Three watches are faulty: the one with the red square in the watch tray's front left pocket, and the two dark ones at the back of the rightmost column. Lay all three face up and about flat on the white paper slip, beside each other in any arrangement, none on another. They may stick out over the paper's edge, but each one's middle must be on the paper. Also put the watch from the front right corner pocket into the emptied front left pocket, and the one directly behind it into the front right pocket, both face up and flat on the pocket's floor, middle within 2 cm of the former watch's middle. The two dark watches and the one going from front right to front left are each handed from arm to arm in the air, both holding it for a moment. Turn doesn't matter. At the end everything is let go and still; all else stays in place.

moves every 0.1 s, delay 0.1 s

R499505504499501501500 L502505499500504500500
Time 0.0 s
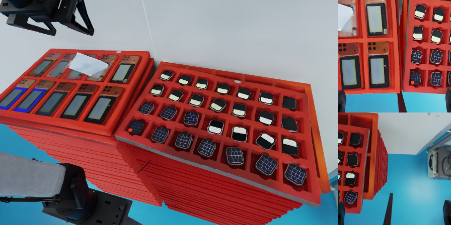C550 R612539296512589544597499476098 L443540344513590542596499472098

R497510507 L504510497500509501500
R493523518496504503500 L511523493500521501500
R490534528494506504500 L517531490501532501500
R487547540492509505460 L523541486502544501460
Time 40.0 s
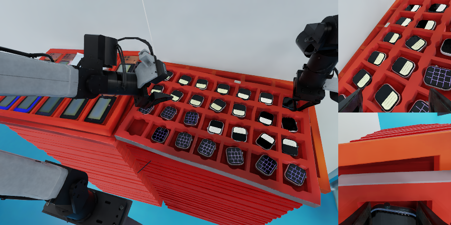C550 R590623347503600499460500408046 L488587345579551534517536408065

R492503501500499503494
R492503501500499503504
R492503501500499503500
R492503501500499503500
R492503501500499503500
R492503501500499503500
R492503501500499503500
R492503501500499503500
R492503501500499503500
R495502500500499503514
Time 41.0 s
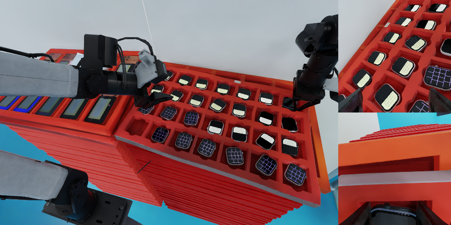C550 R590623347503600498460499408045 L488587345579551534517536408065

R499500500500499503506
R499494500500499503500
R500488503
R499490502
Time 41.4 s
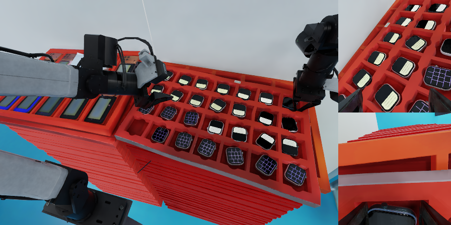C550 R589623346502600497460498408052 L488587345579551534517536408065

R499492502
R500496502
R500499502
R500500502
hold
R499500502
R498500501
R495500502
R493500503
R493500503
R493500504
R494502503
R495504503
R495504503501499502487
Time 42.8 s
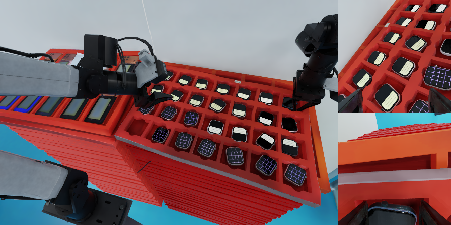C550 R589622346502600497460498408051 L488587345579551534517536408065

R495504503501499502487
R494504501500499502492
R494504500500499502493
R494504501500499502493
R494504501
R494504500
R494504500
R494504501
R494504501
R495504501
R494504500
R494504500
R494504501500499502514
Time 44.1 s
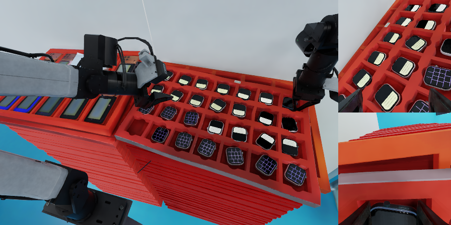C550 R589623347502600498460499408046 L488587345579551534517536408065

R495504501
R495504501
R496504503501499502494
R496504503501499502494
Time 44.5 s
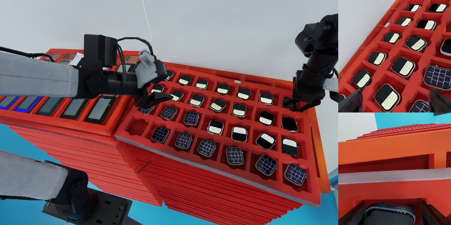C550 R589622346502600496460497408054 L488587345579551534517536408065

R496504502
R495504502
R495504502
R495504502
R495499502
R495493502
R495486502
R495480502
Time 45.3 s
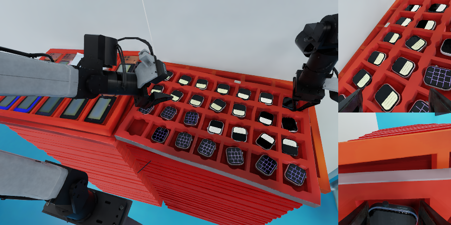C550 R589623347502600497460498408050 L488587345579551534517536408065

R495475502
R495470502
R502471498
R510472495
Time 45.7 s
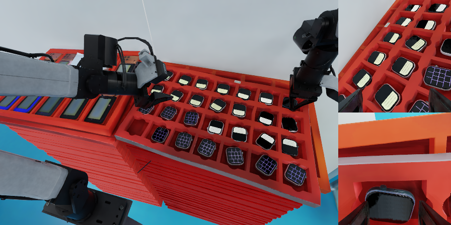C550 R585620347497600497462496408050 L488587345579551534517536408065

R515471493501501498489
R517468494503501497489
R516468496503501497494
R514469497504500497500
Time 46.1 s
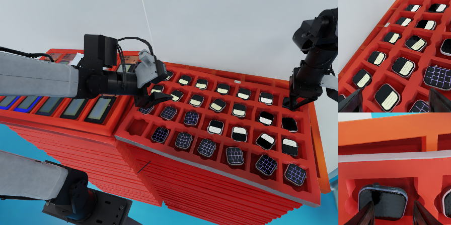C550 R585619346497600495462494408039 L488587345579551534517536408065

R515471499504501497500
R514473498503501497500
R514473499503501497500
R514474499503501497500
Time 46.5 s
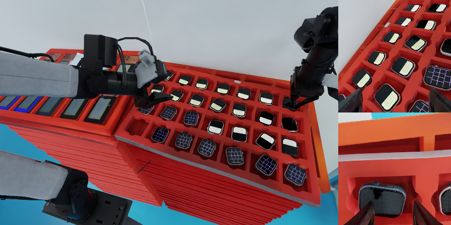C550 R585618346497600495462494408039 L488587345579551534517536408065

R513475500504500497500
R509481500503500497500
R505491500
R502501498
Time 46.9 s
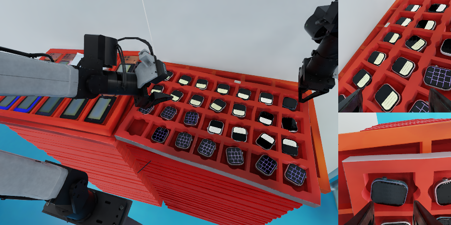C550 R588610346499600499461499408039 L488587345579551534517536408065

R501506498
R500506499
R499505499
R499505499
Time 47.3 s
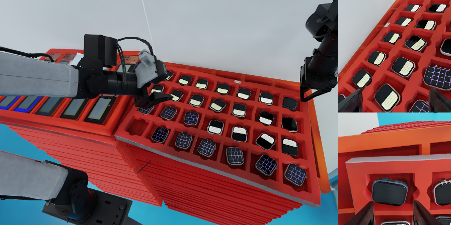C550 R589611346500600499461499408039 L488587345579551534517536408065

R499505499
R500505499
R500505500
R500505500
R500504500
R500504500
R500504500
R499503500
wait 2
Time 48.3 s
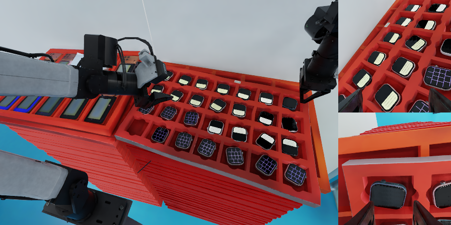C550 R589612345500600498461498408039 L488587345579551534517536408065

hold
R500505502
R501510502
R501517503
R501522503
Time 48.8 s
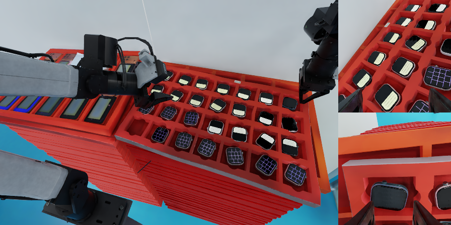C550 R589613346500600498461498408039 L488587345579551534517536408065

R501521504
R501519505
R501511505
R501504504
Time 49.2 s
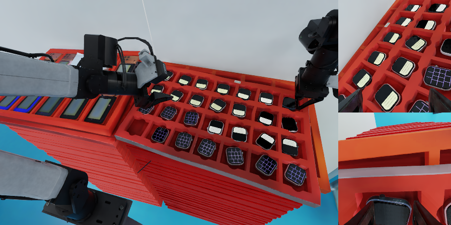C550 R589621346500600497461497408039 L488587345579551534517536408065

R501500503
R501499502
hold
hold
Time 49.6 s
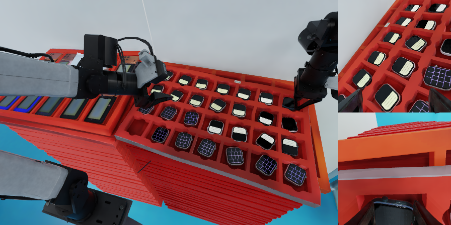C550 R589621346500600498461498408039 L488587345579551534517536408065

R501499500501500500515
R501499500501500500515
R501499500501500500508
R500496502
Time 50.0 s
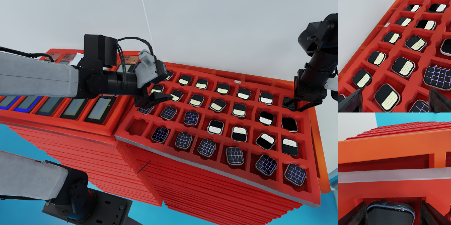C550 R589622346500600497461497408054 L488587345579551534517536408065

R500496502
R500496502
R500499501
R501502501
R500504501
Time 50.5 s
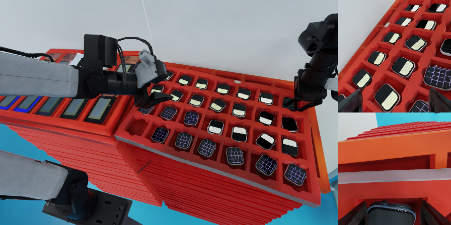C550 R589622346500600498461498408054 L488587345579551534517536408065

R500506501
R498504502
R496503504
R496502502501500500492
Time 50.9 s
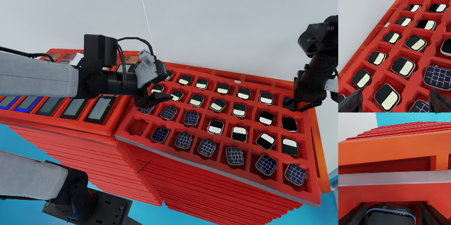C550 R589623346500600498461498408054 L488587345579551534517536408065

R496502501501500500492
R497502500500500501495
R497502498
R496502499499500501505
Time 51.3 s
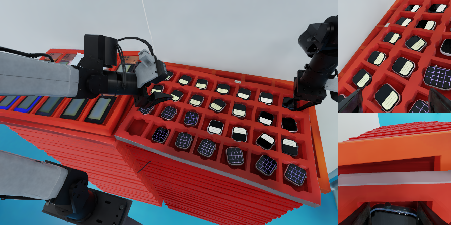C550 R590623347500600499461499408046 L488587345579551534517536408065

R496502499499500501505
R493502501
R491502504
R491502504
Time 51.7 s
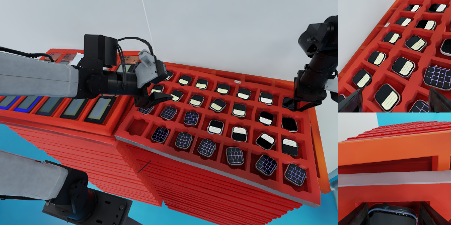C550 R589623346500600498462498408051 L488587345579551534517536408065

R492502504
R493502504
R493503503
R493503503500500501488
R493503503500500501488
R493503502500500501493
R492503501500500501494
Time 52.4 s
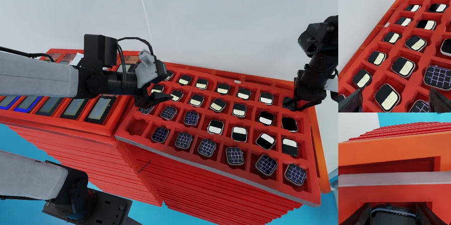C550 R590623347501600499462499408045 L488587345579551534517536408065

R492503501500500501494
R492503501500500501495
R493503501500500501505
R494503501
R494503501
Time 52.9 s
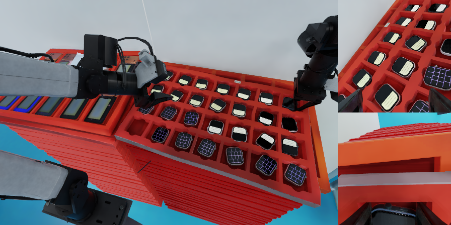C550 R590623347502600499462500408044 L488587345579551534517536408065

R494503501
R494503501
R494503501
R494503501
R494503501
R497502501500500502514
R500500500500500502507
R501493500
R502487502
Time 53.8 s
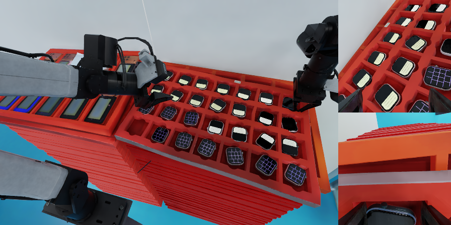C550 R589623346501600498462498408053 L488587345579551534517536408065

R502489502
R502492502
R503496501
R504500500
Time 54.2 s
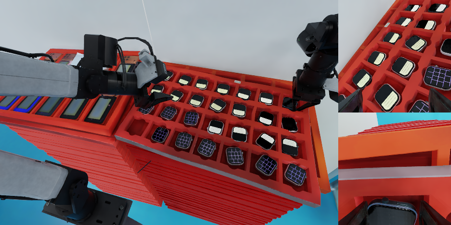C550 R588622347499600499462498408052 L488587345579551534517536408065

R505500500
R505501500
R504501499
R503501499
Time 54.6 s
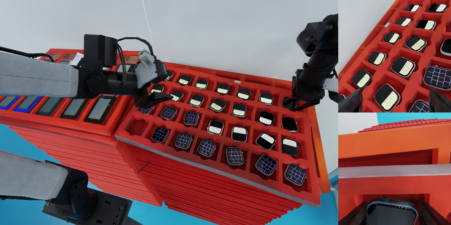C550 R588622347498600499462498408051 L488587345579551534517536408065

R501501500
R499501501
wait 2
R501503500
R502505500
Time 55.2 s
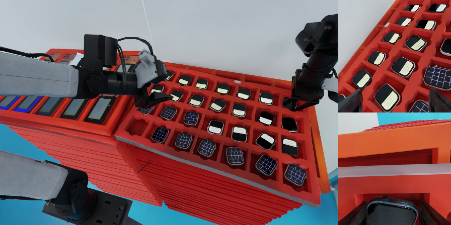C550 R588622347500600499461499408051 L488587345579551534517536408065

R502505500500500500487
R502505500500500500487
R501505499500500500491
R502506500
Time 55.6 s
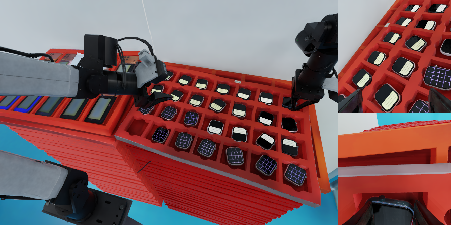C550 R588622347500600498461498408040 L488587345579551534517536408065

R502506500
R502506500
R502506500
R502506500
R502506500
R502506500
R502506500
R502506500
R502506500
R502506500
R499504500
R497503499
R494503499
R492503498
R492503498
R492503498
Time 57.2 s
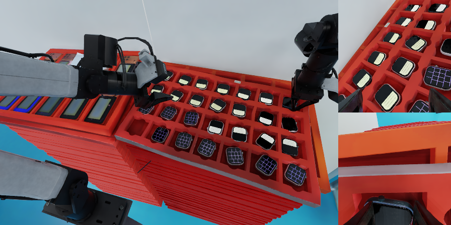C550 R588622347501600498461499408040 L488587345579551534517536408066

R492503498
R492503498
R492503498
R492503498
R493503498
R493503499
R492503499
R492503498
R496496499
R500489500
R500482500
R500476502
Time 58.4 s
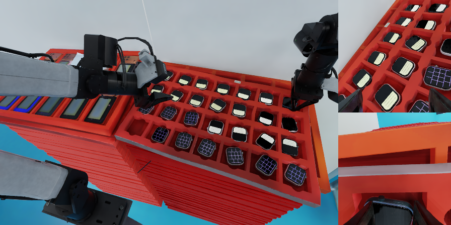C550 R587622347501600498461499408039 L488587345579551534517536408066

R501471502
R503469500
R507472496
R510473494
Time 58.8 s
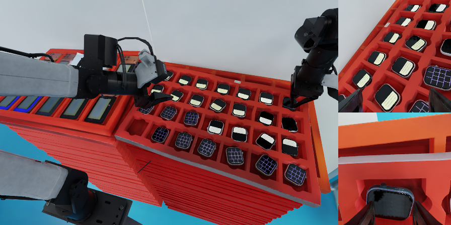C550 R586619347498600498461498408039 L488587345579551534517536408066

R512473494
R514472494
R512472495
R512473495
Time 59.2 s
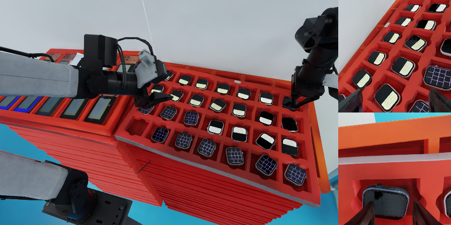C550 R586618346498600497461497408039 L488587345579551534517536408066

R511475496
R510477495
R510477495
R510477496
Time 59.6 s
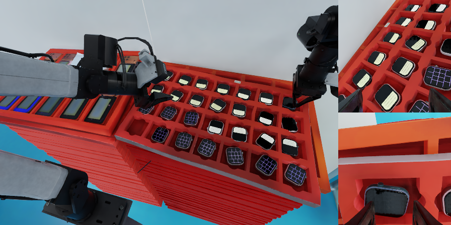C550 R587617346498600497462497408039 L488587345579551534517536408066

R509479497
R506486498
R502495499
R500502499
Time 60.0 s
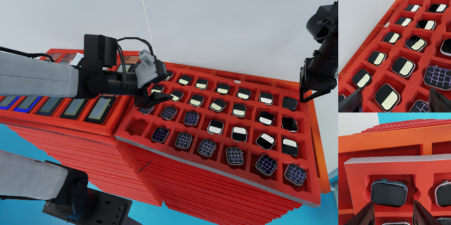C550 R589611346498600500461499408039 L488587345579551534517536408066

R500503499
R501503500
R501503500
R501503500
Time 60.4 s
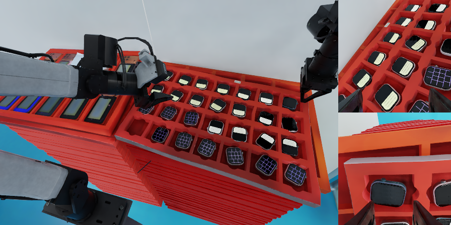C550 R589611345499600499462499408039 L488587345579551534517536408066

R501503500
R500503500
R500503500
R500503501
R500503500
R500503500
R500503500
R500503500
R500503500
R500503500
R500503500
R500508502
R500515503
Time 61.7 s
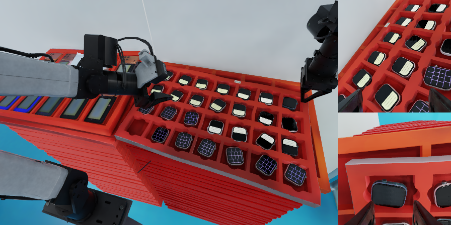C550 R589611346499600500462499408039 L488587345579551534517536408066

R500522505498500500500
R501527505
R501525505499500500510
R501518506501500500510
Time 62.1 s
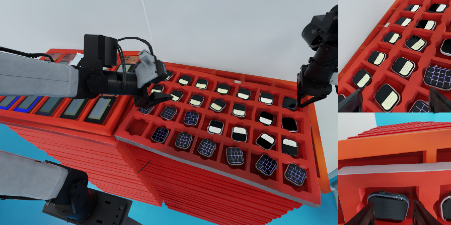C550 R589620346499600496462496408043 L488587345579551534517536408066

R500508506502500499506
R500504503
R500503501
R501503500
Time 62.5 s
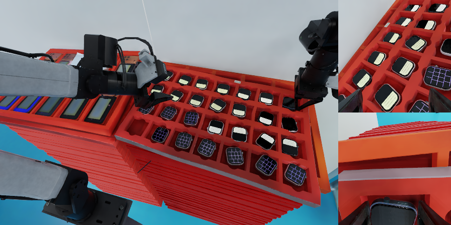C550 R589621347500600498462498408048 L488587345579551534517536408066

R501502500
R501502500
R500502500
hold
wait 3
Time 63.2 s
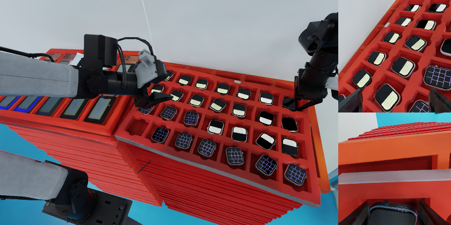C550 R590622347500600497462498408048 L488587345579551534517536408066

R500498501
R500497501
R500498501
R500498501
R500498501
R500498501
R499498501
R499498501
R500498501
R500498501
R500498501
R499498501
R500498501
R500498501
R500499502
R500499503501500501500
R500501503
R500502504
R498504504
R498505504
R498505504
R499505504
R499504504
R499505504
R499505504
R498504503
R498504502
R499504502
R500503502
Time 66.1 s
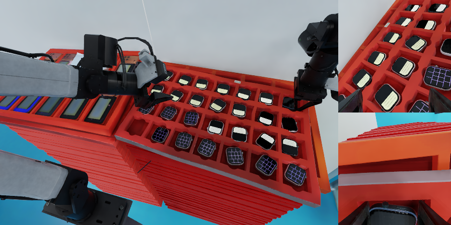C550 R590622347500600497462497408048 L488587345579551534517536408066

R499503502
R499497501
R499491499
R498491500
R497492501
R497494502
R498496502
R499499502
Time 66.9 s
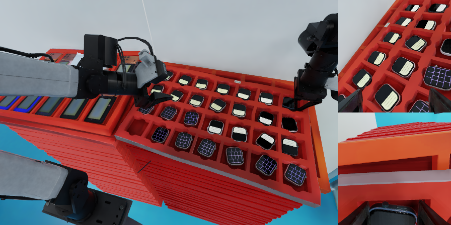C550 R590622347500600497462497408048 L488587345579551534517536408066

R499502502
R499505502
R499508502
R498508502
R499507502
R499507502
R499507502
R499507502
R499507502
R499507502
R499507502
R499497501
R500487500
R500484500
R499481501
R498481503
R498483503
R499489502
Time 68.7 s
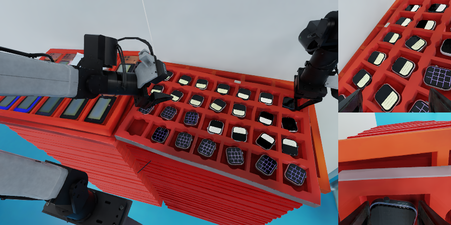C550 R589621347498600497462497408048 L488587345579551534517536408066

R500494501
R500497501
R500499500
hold
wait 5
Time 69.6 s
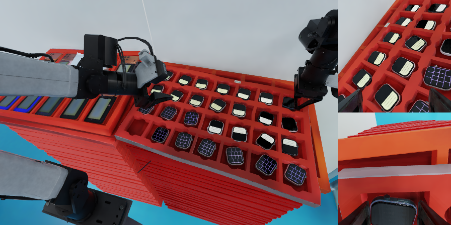C550 R589621347498600497461497408048 L488587345579551534517536408066

R500498499
R500497500
R501496500
R501496500
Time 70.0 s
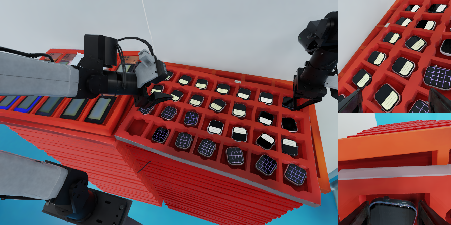C550 R589621347499600497461497408048 L488587345579551534517536408066

R500496500
R501496500
R501496500
R501496500
R501496500
R500496500
R500496500
R501496500
R501497500
R500497500
R500497500
R500497500
R500497500
R500497501
R500497501
R500498501
R500498501
R500498501
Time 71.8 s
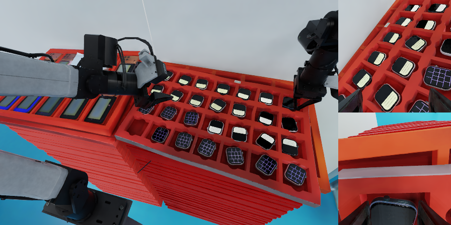C550 R589621347499600497461497408048 L488587345579551534517536408066

hold
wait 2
R501499501501500500495
R501499501501500500495
R501499500500500500505
